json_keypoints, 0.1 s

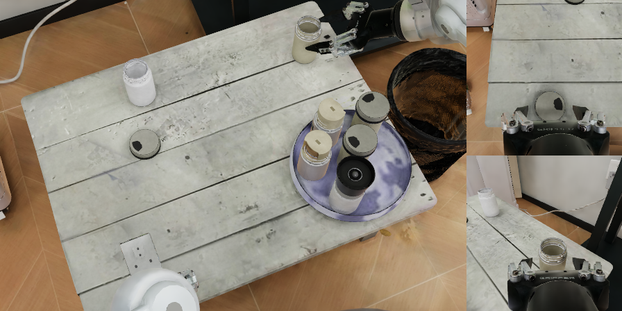R 719 -271 385, 58 58 -57, 70 -71 0, 70. L 382 178 342, 35 0 -94, -1 -100 0, 77. Camera 123 156 1265, 42 -18 -89, -39 -92 0
{"right": {"points": [649.2, -340.4, 453.1, 687.6, -239.2, 384.5, 751.1, -303.1, 384.9]}, "left": {"points": [339.3, 177.9, 454.6, 380.9, 128.9, 342.2, 382.2, 226.2, 342.4]}}

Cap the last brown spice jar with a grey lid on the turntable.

{"right": {"points": [653.0, -337.1, 446.0, 691.3, -235.8, 377.1, 755.4, -300.8, 377.7]}, "left": {"points": [340.9, 177.7, 447.0, 381.9, 128.4, 334.3, 383.2, 226.7, 334.7]}}
